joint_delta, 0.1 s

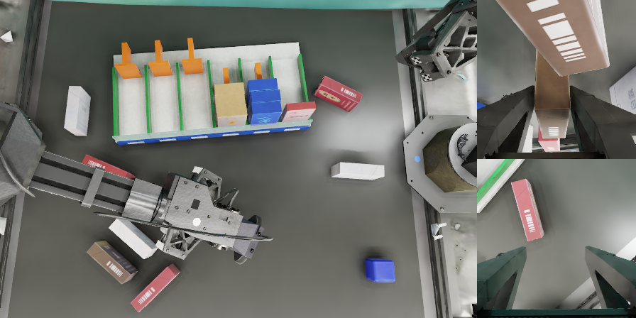R joints -42 -42 46 0 60 0, 154 -294 215, 29 33 -90, 75 -66 0, 42. L joints -17 36 -7 4 92 7, -93 98 44, 21 48 -85, -91 41 0, 20. Camera -137 -3 677, 21 -3 -98, 1 -100 4

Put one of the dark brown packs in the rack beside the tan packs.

R500500500500500500501 L503455504504513500489
